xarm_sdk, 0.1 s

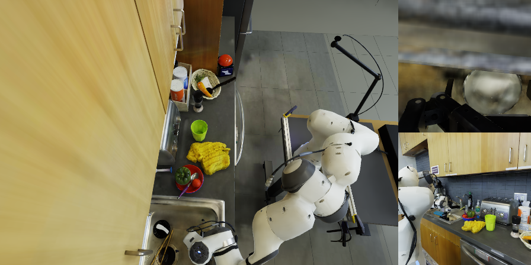R 508 452 21, -8 -2 -100, -7 100 -1, 86. Camera 532 422 1226, 3 -45 -89, -100 -6 -1
arm.set_servo_cartesian([507.8, 451.5, 21.2, -179.3, -4.8, -175.8])
arm.set_gripper_position(850)

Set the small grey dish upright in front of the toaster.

arm.set_servo_cartesian([513.3, 453.9, 15.3, -179.8, -4.0, -175.9])
